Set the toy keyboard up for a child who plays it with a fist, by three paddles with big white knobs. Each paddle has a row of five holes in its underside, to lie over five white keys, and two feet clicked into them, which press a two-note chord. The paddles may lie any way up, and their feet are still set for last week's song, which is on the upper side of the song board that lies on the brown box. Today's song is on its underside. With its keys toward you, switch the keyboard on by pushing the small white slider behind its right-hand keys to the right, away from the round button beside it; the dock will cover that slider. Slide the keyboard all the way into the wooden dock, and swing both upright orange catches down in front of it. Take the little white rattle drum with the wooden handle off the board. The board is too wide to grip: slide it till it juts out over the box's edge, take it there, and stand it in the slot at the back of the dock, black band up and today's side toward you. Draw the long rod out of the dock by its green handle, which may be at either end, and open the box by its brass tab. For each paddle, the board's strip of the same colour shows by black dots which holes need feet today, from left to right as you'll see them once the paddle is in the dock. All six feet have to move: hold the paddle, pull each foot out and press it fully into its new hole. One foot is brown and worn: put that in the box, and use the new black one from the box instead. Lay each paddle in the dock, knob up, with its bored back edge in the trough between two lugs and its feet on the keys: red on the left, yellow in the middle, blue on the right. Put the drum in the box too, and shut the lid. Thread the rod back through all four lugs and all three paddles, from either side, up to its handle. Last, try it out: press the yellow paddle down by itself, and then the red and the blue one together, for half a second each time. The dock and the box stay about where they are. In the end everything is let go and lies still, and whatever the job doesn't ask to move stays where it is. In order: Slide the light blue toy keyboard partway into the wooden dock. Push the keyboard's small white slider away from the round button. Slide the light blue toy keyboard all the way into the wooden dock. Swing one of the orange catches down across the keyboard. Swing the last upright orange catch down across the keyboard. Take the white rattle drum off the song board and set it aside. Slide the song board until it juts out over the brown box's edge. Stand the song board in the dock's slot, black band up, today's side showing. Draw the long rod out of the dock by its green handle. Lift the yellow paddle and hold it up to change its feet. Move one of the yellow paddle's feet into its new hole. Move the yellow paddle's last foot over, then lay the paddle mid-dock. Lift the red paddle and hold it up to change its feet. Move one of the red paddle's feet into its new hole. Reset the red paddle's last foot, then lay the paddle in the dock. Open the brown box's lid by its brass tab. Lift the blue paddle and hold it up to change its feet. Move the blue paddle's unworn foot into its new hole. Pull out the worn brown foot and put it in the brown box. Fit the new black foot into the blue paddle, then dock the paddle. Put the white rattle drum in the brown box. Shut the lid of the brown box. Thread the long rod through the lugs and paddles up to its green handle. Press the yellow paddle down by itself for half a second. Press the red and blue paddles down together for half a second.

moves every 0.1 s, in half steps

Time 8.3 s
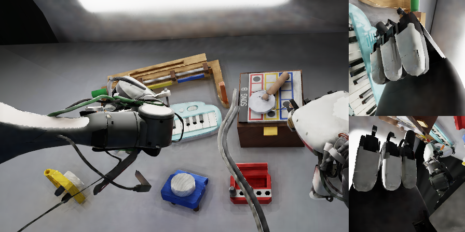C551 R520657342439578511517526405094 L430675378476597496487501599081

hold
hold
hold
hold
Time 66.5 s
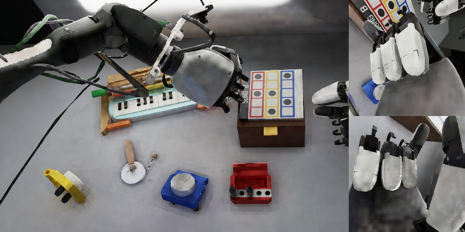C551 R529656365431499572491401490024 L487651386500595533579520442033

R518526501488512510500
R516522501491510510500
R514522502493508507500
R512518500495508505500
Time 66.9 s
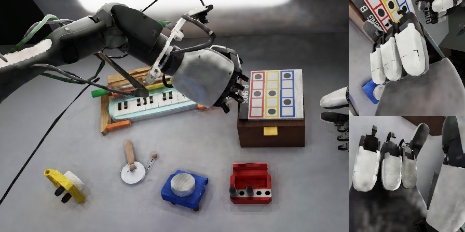C551 R532659365436499577497400497024 L487651386500595533579520442033

R510516500495506505500
R510514500495506505500
R511514502496506503500
R510514500496506503500
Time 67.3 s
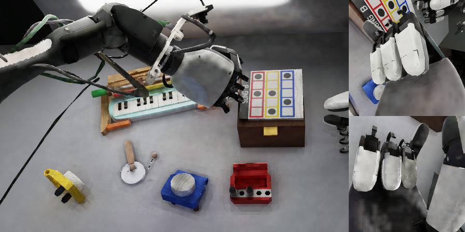C551 R533662365439500579500400499024 L487651386500595533579520442033

R506508501
R504504501
hold
hold
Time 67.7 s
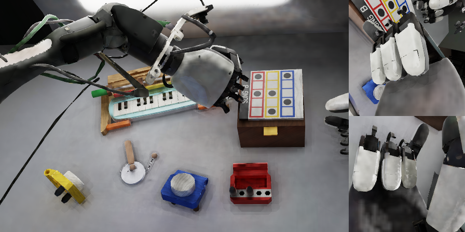C551 R534662365440500580501400500024 L487651386500595533579520442033

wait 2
L510510498
L517518495
L519524493
L521522490498500500500
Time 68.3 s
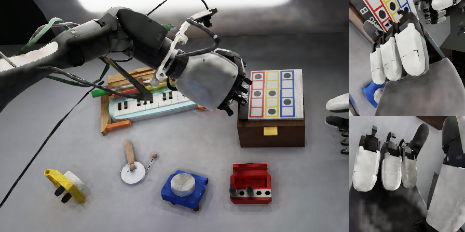C551 R534662365440500580500400500024 L488653386500594533579520442033

L517516493
L513510496
L508512497
L504516497
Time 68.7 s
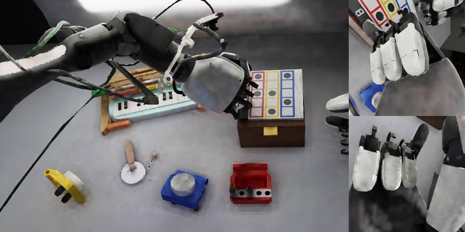C551 R534662365440500580500400500024 L491656385500595533579520442033

L502518498
L500514500
L502508500
L502506498
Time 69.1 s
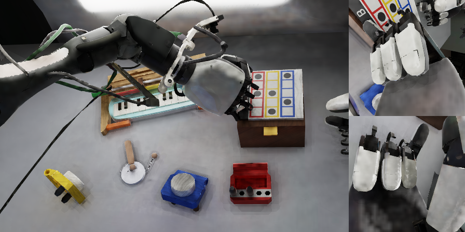C551 R534662365440500580500400500024 L491657385500595532579519442033

L501506496
L501506496
L500506498
L500506498
L499504496
L499504496
L500504498
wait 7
L486496502
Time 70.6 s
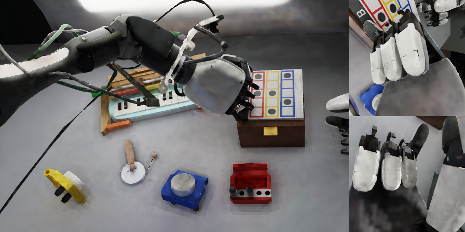C551 R534662365440500580500400500024 L491657385501595532579519442033

L472490503
L467500508
L465512510500498502500
L487510506
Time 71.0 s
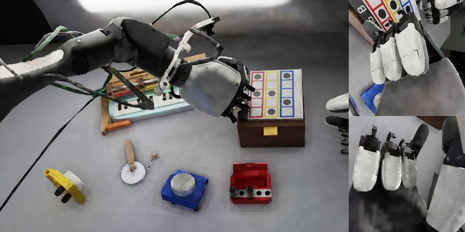C551 R534662365440500580500400500024 L490657385502594533579519442033

L503506504
L516506501
L527506502
L534506496
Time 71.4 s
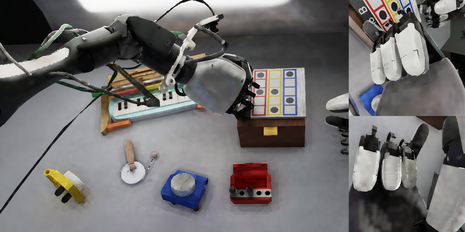C551 R534662365440500580500400500024 L492657386500595533580520444033

L535508490
L532506486
L522508486
L518508487
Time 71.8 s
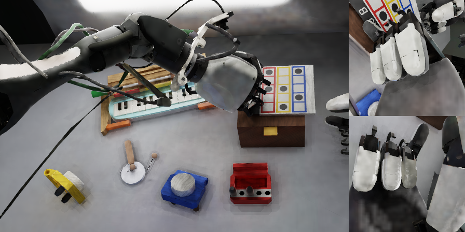C551 R534662365440500580500400500024 L496657387499594534581520445033

L518506485
L520506484
L522506484
L523506482496506501500
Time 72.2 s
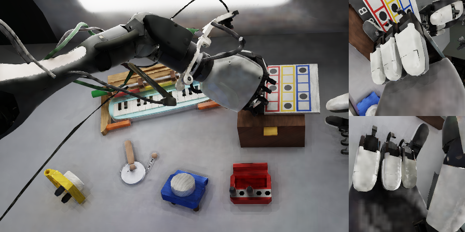C551 R534662365440500580500400500024 L498657387499594534581521445033

L519508483496506501500
L511506484
L509506482
L505506483
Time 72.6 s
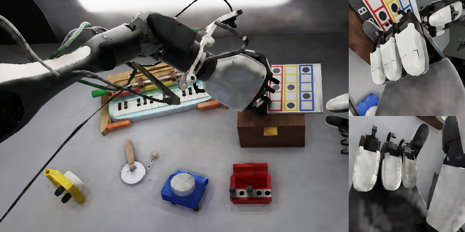C551 R534662365440500580500400500024 L499657387499594534581521445033

L505506483
L505506483
L506506485
L506506485
L504506485
L504506487
L502506489
L502504489
L501504492
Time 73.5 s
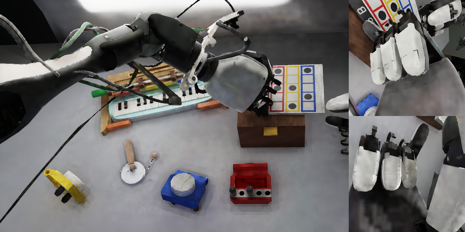C551 R534662365440500580500400500024 L500657386500594534581520444033

L499504492
L499504494
L499504496
L497504496
L498504498
L498504498
L498504498
L498504498
hold
L498504498
L498504498
L498504498
R504500510500502500500 L491486497
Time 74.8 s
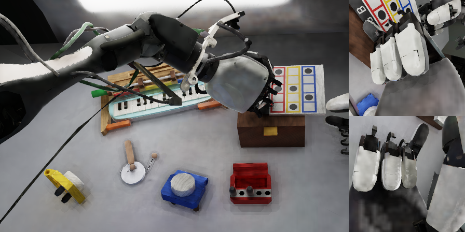C551 R534662366440500580501400500024 L500657385500594533580520444033

R508500521502504498500 L487468498
R505500515 L476442504
R499498506 L468418524506498497500
L473410541509494492500
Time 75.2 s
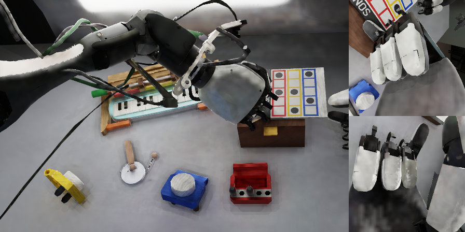C551 R535662368442500581499400500024 L498654377497596527575520437033

L481394556516490485500
L485386555519490481500
L490390546517492479500
L491388544517494479500
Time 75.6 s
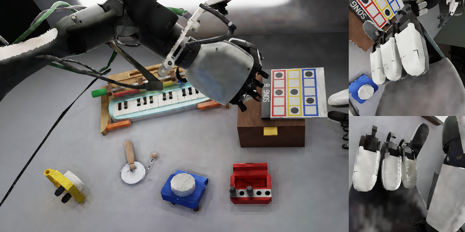C551 R535662368442500581499400500024 L496641379503595532575519437033

L491390544517494479500
L491392544517492481500
L493416542513490484500
L495424539511492484500
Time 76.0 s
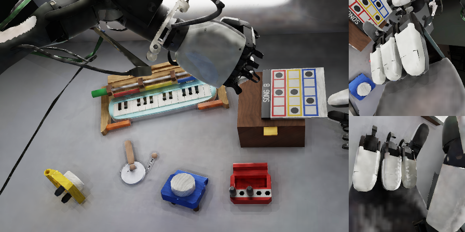C551 R535662368442500581499400500024 L496630379510593536576517437033

L493428540512492486500
L493428542512492486500
L495430539512490486500
L493438540510490486500
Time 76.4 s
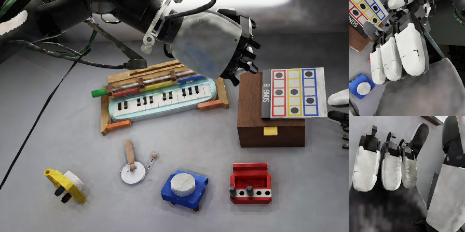C551 R535662368442500581499400500024 L496625380512592538576516436033

L494440538510492486500
L493442540510490488500
L492442538510490488500
L494442536510490486500
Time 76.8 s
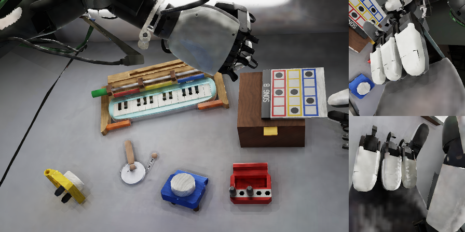C551 R535662368442500581499400500024 L496622379514591539575516436033

L494446538508490486500
L492452538508490488500
L493456540509490490500
L495456539509490490500
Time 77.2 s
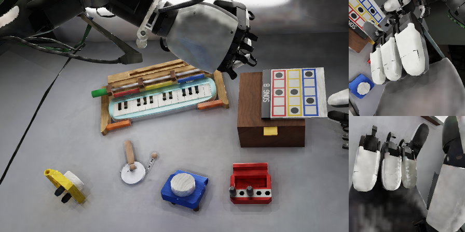C551 R535662368442500581499400500024 L496621379515591539575515436033

L494456538508490488500
L494458538508490488500
L493470530505492493500
L495484517501496496500
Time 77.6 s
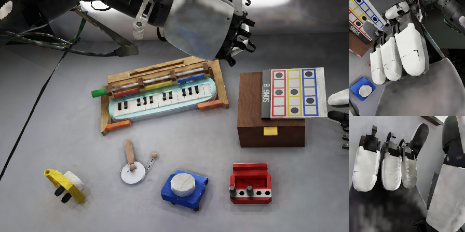C551 R535662368442500581499400500024 L495616383517589542578514439033

L499492508
L501496504
hold
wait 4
R501500492
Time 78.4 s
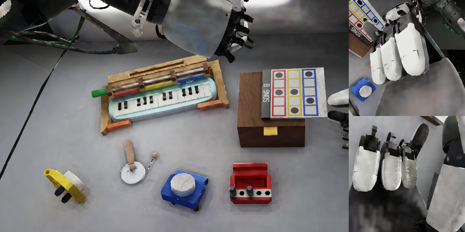C551 R535662368442500581500400499025 L495616384517589543578514439033

R502500486
R501500482
R505498481500498500500
R509494484
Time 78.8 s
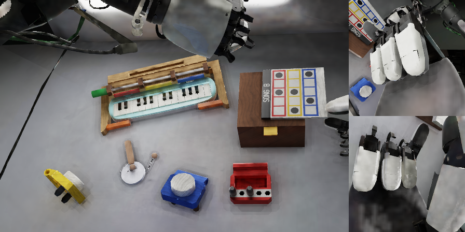C551 R534663365440499580501400500025 L495616384517589543578514439033

R509496484
R506498485
R505498491
R503498495
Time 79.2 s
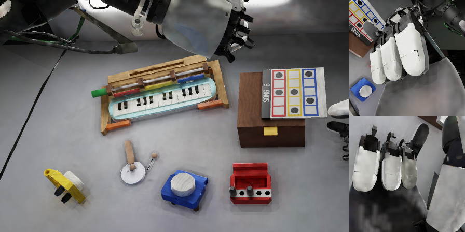C551 R534663363440499580501400500025 L495616384517589543578514439033

R504500499
R504500499
R504500499
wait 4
R490502512
R479504520
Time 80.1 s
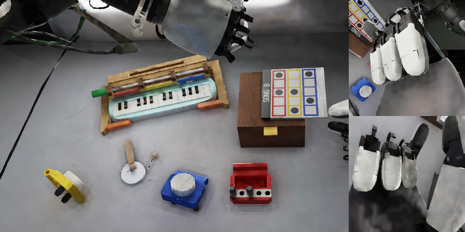C551 R534663363441500580500400500025 L495616384517589543578514439033

R476502524
R475502522
R481504517
R487500516
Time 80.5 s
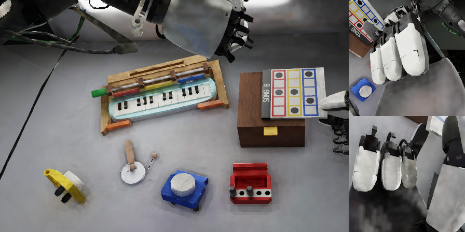C551 R531663367441500581500400500025 L495616384517589543578514439033

R489500516
R489500516
R490500512
R489500508
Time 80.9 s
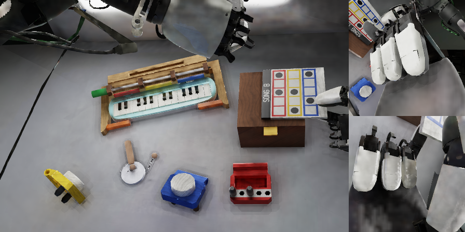C551 R530663369441500581500400499025 L495616384517589543578514439033

R489500508
R493500507500498500473
R495500505500498500473
R496500503500500500485
